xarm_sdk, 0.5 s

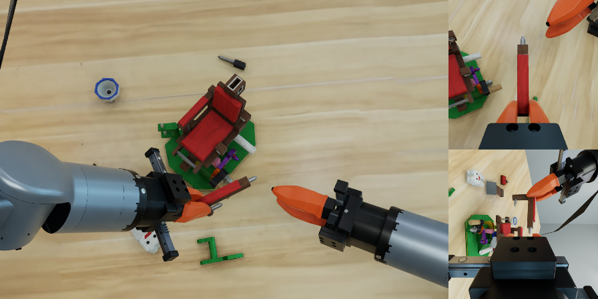R 226 -81 247, 46 81 -35, 27 25 93, 26. L 227 27 238, 5 -59 -80, -92 -34 19, 11. Camera 138 1 756, 30 -2 -95, -8 -100 0
right.set_servo_cartesian([225.7, -80.9, 247.1, 110.8, -5.7, 148.4])
right.set_gripper_position(242)
left.set_servo_cartesian([226.9, 26.6, 237.7, 166.8, -34.4, -62.4])
left.set_gripper_position(108)

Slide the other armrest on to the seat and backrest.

right.set_servo_cartesian([232.9, -109.8, 241.9, 115.4, -7.1, 144.5])
right.set_gripper_position(244)
left.set_servo_cartesian([234.6, 29.3, 231.1, 168.7, -32.8, -60.3])
left.set_gripper_position(0)
